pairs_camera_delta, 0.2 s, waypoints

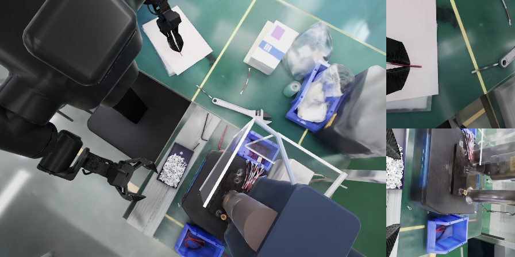R -144 222 837, 73 45 51, -43 89 -16, 95. L -68 -379 1052, 30 56 77, -82 56 -8, 3. Camera 1038, 0 -16 -99

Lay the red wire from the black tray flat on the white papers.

L: position x=-32 y=-25 z=+28 rotation rx=+0.4 ry=-1.1 rz=-1.8 grip=-3
